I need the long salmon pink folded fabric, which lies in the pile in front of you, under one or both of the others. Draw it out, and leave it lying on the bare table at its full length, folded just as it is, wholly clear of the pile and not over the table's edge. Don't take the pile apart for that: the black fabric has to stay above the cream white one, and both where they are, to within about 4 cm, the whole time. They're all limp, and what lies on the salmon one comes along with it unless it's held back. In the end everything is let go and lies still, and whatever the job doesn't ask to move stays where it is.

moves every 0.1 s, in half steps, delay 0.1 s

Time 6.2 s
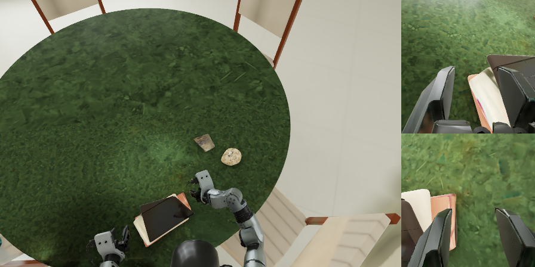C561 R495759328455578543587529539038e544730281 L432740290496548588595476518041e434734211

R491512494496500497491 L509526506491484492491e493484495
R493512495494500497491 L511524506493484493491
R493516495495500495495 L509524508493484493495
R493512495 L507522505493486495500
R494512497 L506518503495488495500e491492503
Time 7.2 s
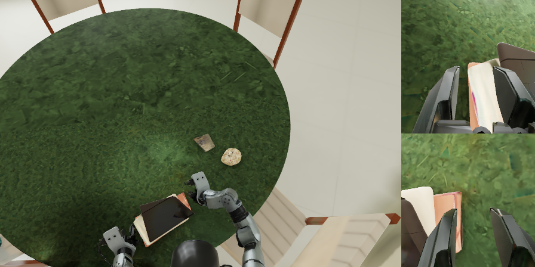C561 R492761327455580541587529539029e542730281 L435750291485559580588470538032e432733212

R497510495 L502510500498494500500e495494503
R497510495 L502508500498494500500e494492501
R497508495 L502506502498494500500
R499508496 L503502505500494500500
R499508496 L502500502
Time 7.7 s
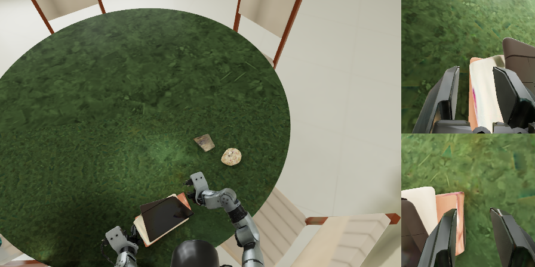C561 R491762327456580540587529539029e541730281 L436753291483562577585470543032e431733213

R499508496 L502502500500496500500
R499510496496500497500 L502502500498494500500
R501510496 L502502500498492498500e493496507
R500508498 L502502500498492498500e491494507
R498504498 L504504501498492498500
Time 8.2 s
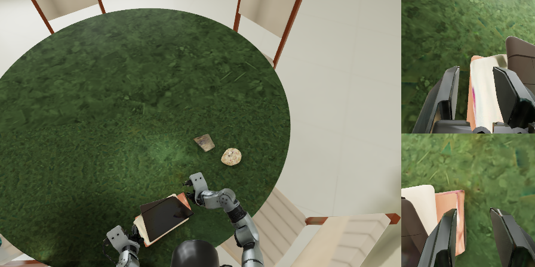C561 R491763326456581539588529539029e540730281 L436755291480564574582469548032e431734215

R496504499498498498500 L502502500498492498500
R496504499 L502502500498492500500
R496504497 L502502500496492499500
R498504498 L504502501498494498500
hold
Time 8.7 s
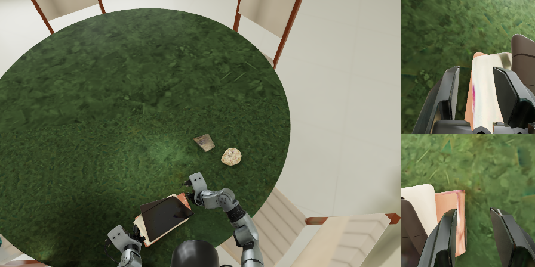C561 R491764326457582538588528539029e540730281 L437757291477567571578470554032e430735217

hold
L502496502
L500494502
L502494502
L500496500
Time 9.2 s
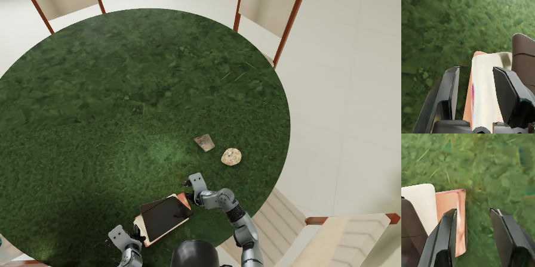C561 R490764326457582538587528540029e540730281 L437757291477567571578469555032e430735217

hold
hold
hold
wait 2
R494506499 L502506502
R492510499498500500500 L503512505
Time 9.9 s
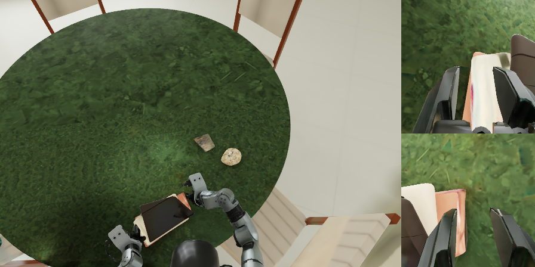C561 R490764326457582538587528540029e540730281 L437756292477566571578469555032e431736217

R488514498 L505518505
R490514498 L503518505
R488512498 L504518503498500502500
R490512498 L504516503
R490510498 L504514503
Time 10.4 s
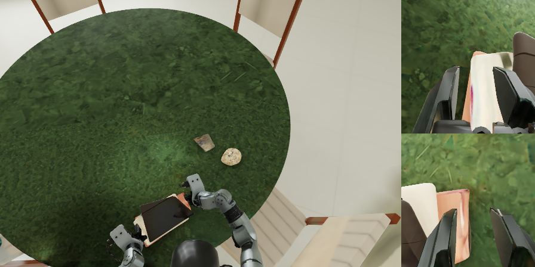C561 R488766325457582537587528540029e538730281 L437759292476566571578469555032e432737218

R494510497 L504510503
R496510497 L504510503
R496510497 L504512501
R497514495 L504512501
R495514495 L504512503
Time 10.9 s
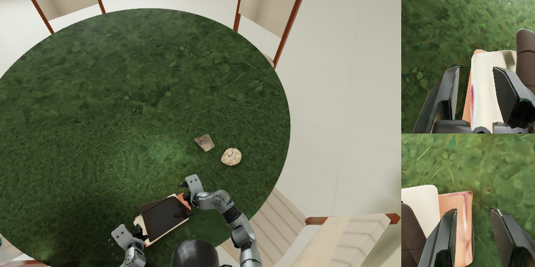C561 R487768326457582538587528540029e537731281 L438761293476566571578469555032e433739218

R497514495 L504512503
R497516495 L504512503
R497516495 L504512501
R497518493 L504510503
R499516494 L504512503
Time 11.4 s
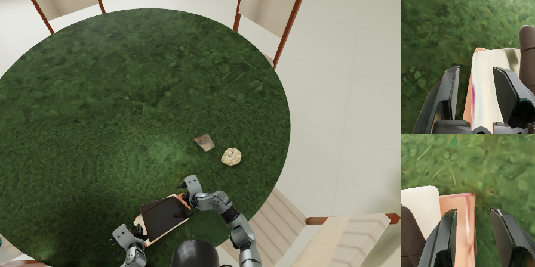C561 R486769326457582538587528540029e537731281 L438763293476566571578470555032e434740218

R499518494 L504512501
R499518494 L504512501
R499516494 L502510500
R501512494 L502508500
R501510494 L502504498
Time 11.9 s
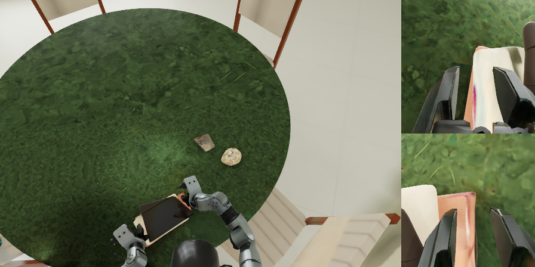C561 R486771325457582538587528540029e536731281 L438765294476566571578470555032e434741218

R501508494496502501471 L504504499500500500468
R501508494496502501471 L504502499500500500468
R503508496496502499484 L502502498500500500481
R503506496498502502492 L502500500500502500491
R503504496498502502492 L502500500500502500491
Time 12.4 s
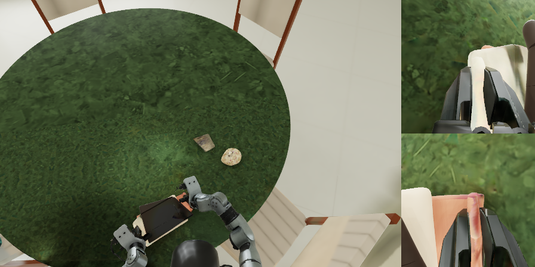C561 R486772325457582537588528539009e536732280 L438765293475566571578470555010e435741218

R500500498500500502492 L502500500500502500491
hold
hold
hold
hold
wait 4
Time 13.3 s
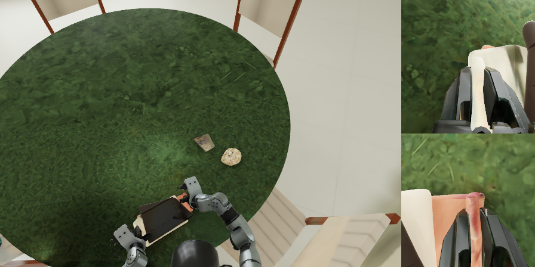C561 R486772325456582537587529539009e537732280 L438765293476566571578470555010e435741218

hold
R500494500 L500494500
R500486500502500498492 L500490500498500500491
R506484503 L500488500
R509484506 L498492500
R519488509 L498494500
R524490512 L496496501
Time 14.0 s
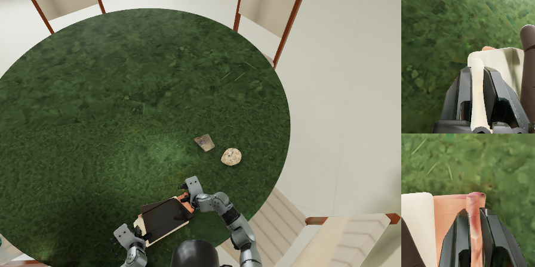C561 R488770325457582537588528539009e538732280 L439763293477567571578470554010e434740218

R530492513 L498498500
R521494510
R521494510
R525496510
R532496514500502498492
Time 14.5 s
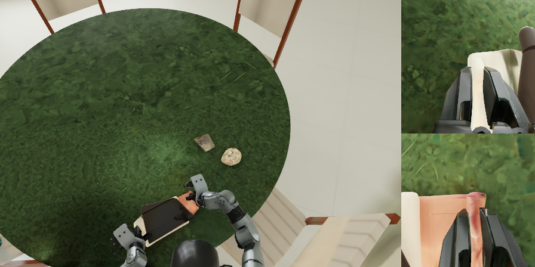C561 R492770327456582537587529539009e541731281 L439763293477567570578470554010e433740218

R534498514
R534498514503502496492 L498500502
R536498516
R532498514
R532500512
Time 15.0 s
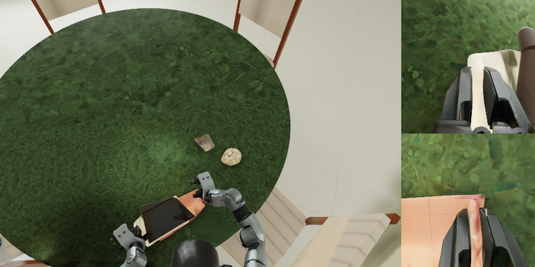C561 R500769329457582538588528539009e546729281 L438763293476567571578470555010e433740218

R534500512501502496492 L500504500
R536500514501504494492
R536500514503504494492 L502504500
R536500514503504494492 L502504500
R538498517505504495492 L500504500
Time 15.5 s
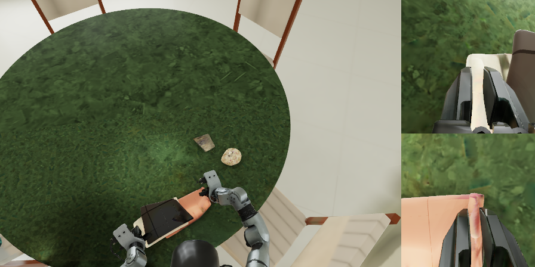C561 R506770331459583539589526538009e549728281 L438764293476567570578470555010e434740218

R532498514
R534498516503504494492 L500504500
R534500514503504494492 L500506500
R538500517503504494492 L500508498
R537496519505504495492 L502508498
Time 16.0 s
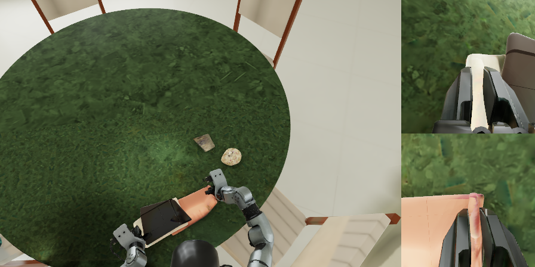C561 R512770333462583541590523537009e552726280 L438764294476567571578470555010e434740218

R538498517503504494492 L502506498
R537494519505504495492 L502506500
R535494518505504495492 L500506500
R535492520505504495492 L500506500
R535492520505504495492 L500506500
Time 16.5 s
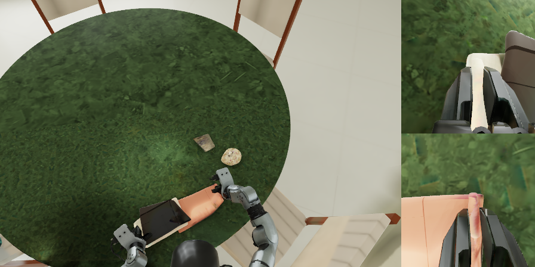C561 R520770335465584542591520536009e554724280 L438765294476567571578470555010e435741218

R539492521505506495492 L502506498
R539490523505506495492 L502508498
R537490523505504495492 L502508498
R539492523505504495492 L502508498
R535492520505504495492 L500506498
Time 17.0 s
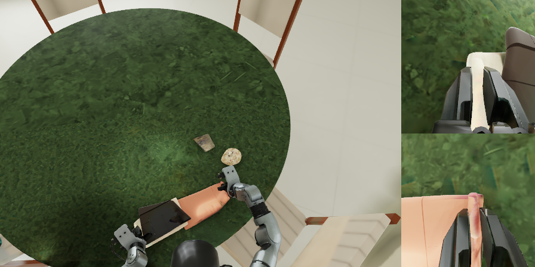C561 R527771337468584544592517534009e556722280 L438766294476567571578470555010e435741218

R537492521505504495492 L500506498
R537492521505504495492 L500506498
R541492521507504495492 L500506498
R541492521507504495492 L502506498
R541492521505504495492 L500506498
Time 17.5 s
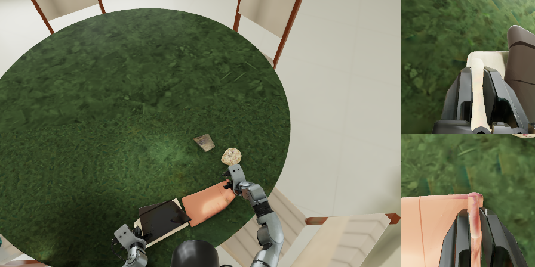C561 R534771340470584546593515533009e557721280 L438767294476567571578470555010e435741217

R539494519503506494492 L500506498
R537494519505506495492 L500504498
R530492515505504495492 L502504498
R528490515505502495492
R528492515
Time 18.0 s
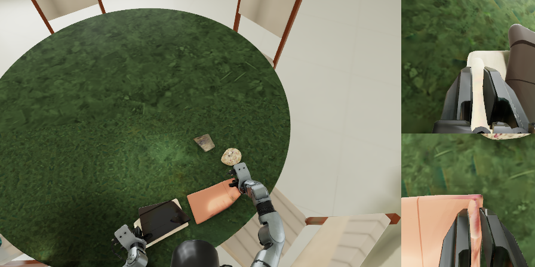C561 R538771342472584547594513532009e558720280 L438768294476567571578470555010e436741217

R530492515503504496492
R528492515503504496492
R526492515
R524492514
R522492512
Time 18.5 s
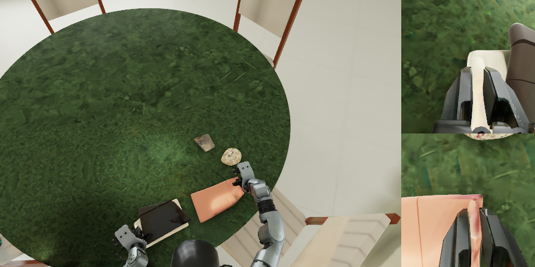C561 R543771343473584547594512532009e557719281 L439768294476567571578470555010e436741217

R518492511
R518492511
R518492511503504496492
R516492511
R516490511
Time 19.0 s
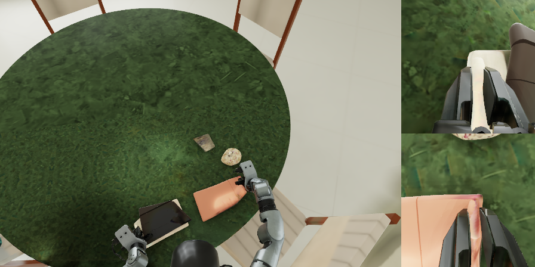C561 R545771344473584547594512531009e557718281 L439768294476567571578470555010e436741217

R516490511
R516492511
R514492511
R516492511 Le492492501
R519492509 Le492492501
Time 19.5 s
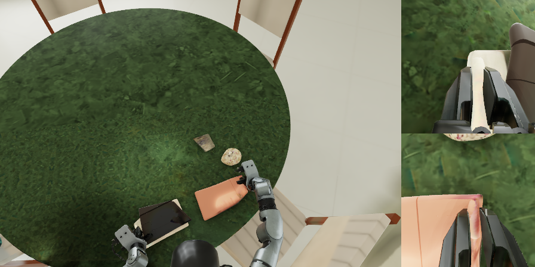C561 R547771344473584548594512531009e556717282 L439768293476567570578470555010e436741217

R519492509505502495492
R517492509503502494492
R512490510
R513496506
R511494506
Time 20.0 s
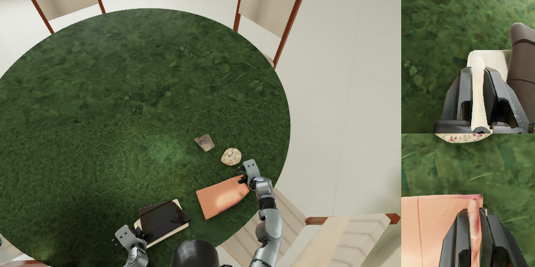C561 R548771345474584548594511531009e555717282 L439768293476567570578470555010e435741217

R509492506
R509492506
R507492505
R508494503
R504496503
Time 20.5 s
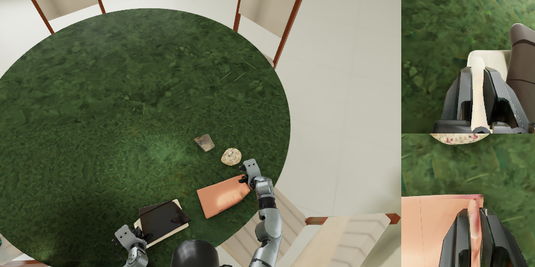C561 R549771346475584549595510531009e555717282 L439768293476567570578470555010e435741217

hold
hold
hold
hold
R500500500502500500515 L496500497500500500515
R502500500502500500515 L493500495500500500515
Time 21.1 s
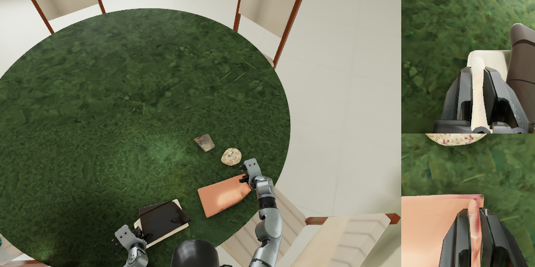C561 R550770346476584549595509530011e555716283 L439768293476567570578470555011e434740217

R502488502500498502519 L489488494500498500519
R506482499497500504509 L487474494502498500509
R515458493498500502514 L483448491502500498515
R521440485498500500511 L478430488502500498511
R522424479500500500511 L474416485502500498511
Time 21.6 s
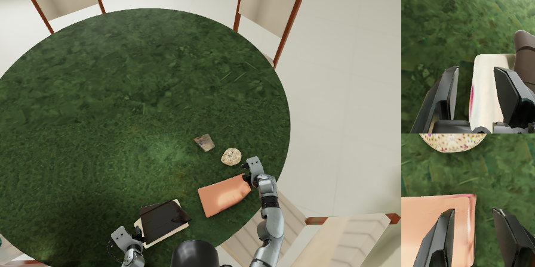C561 R554763346477584549595508530039e557713282 L435762291476568570578471555039e431733215

R517422474499498504506 L472416485506498501506
R509448481 L479442490508498501500
R495476491 L491462507510498500500e470388507
R488496498 L495474515513496496500e486446510
R492498499 L500484510508498499500
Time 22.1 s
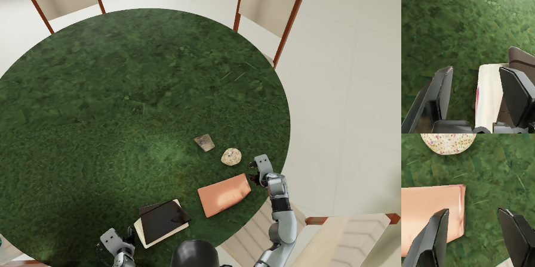C561 R557754343477584549595508530044e563708279 L431753288475568569579473555045e425716213

R494498501 L501484508509498497500
R494498501 L502494500e500494498
L505500497e495480503
L503492505
L505492505
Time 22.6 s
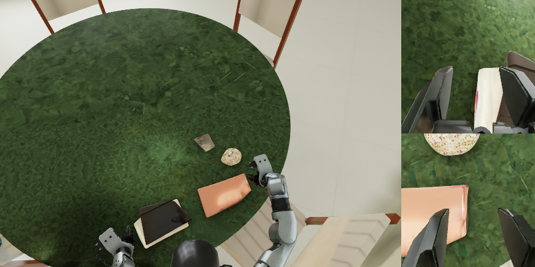C561 R556753343476584549595510531044e563708279 L430752289474566571578471556045e424712214

L506496501
L508498499
L506500499
L506500499
L507502497
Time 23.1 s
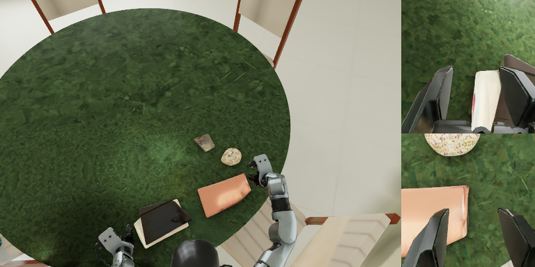C561 R556753343475584549595510531044e563708279 L430751289474565571578470555045e424713214

L506498501
L506498501
L506500499
L508498501
L506496501
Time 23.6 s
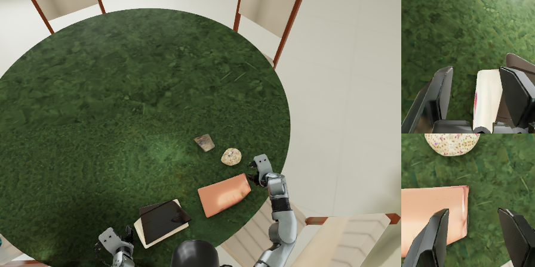C561 R556753343475584549595510531044e563708279 L430752289474566571578470556045e424712214

L506498501
L506500499
L506496501e502508498
L506496501e503510496
L506498499
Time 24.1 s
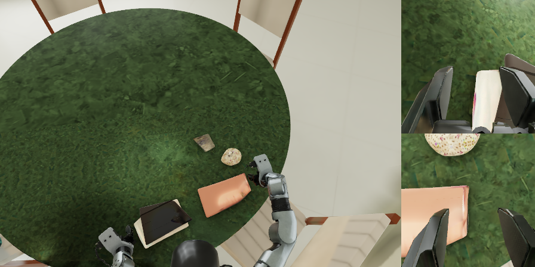C561 R556753343475584549595510531044e563708279 L430751289474565572577470555045e424712214

L506500499
L506498499
L506498501
L506498499
L506498501
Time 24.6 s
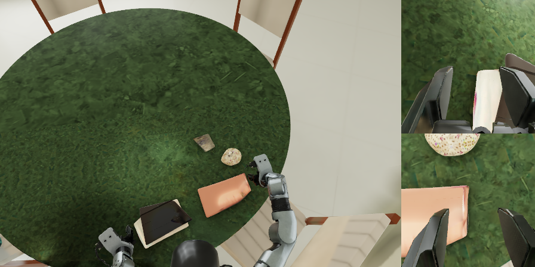C561 R555753343475584549595510531044e563708279 L430752289474565571578470556045e424712214

L506498499
L506498501
L506498501
L506498501
L508496501e503506496
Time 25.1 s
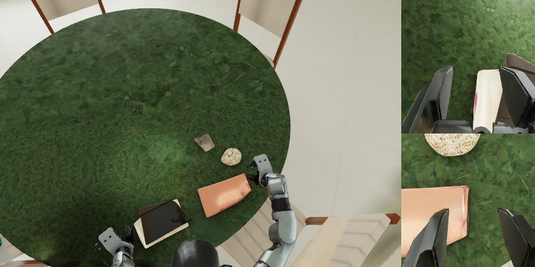C561 R555753343475584549595510531044e563708279 L430752289474566571577471556045e424712214

L508496501e503510496
L506498499
L507502497
L506498501
L508496503
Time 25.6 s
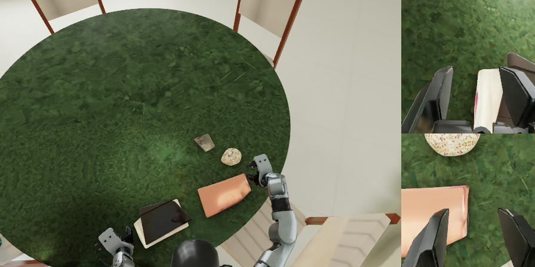C561 R555753343475584549595510531044e563708279 L430752289474566571578471556045e424712214

L508498501
L506498499
L506498499
L506498499
L506498501
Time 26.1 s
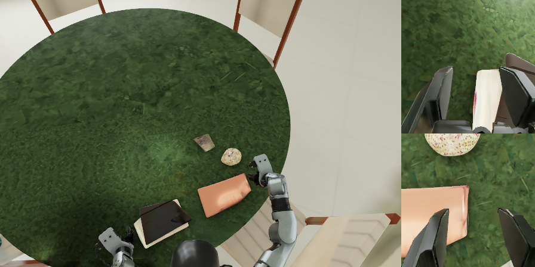C561 R555753343475584549595510531044e563708279 L430752289474566571578470556045e424712214

L506498501
L506498501
L506498499
L506498499
L506498499
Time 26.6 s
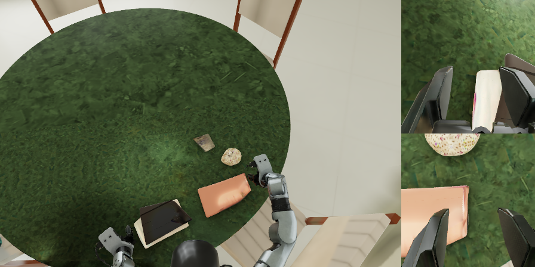C561 R555753343475584549595510531044e563708279 L430752289474565571578470556045e424712214

L506498499
L506498501
L506498501
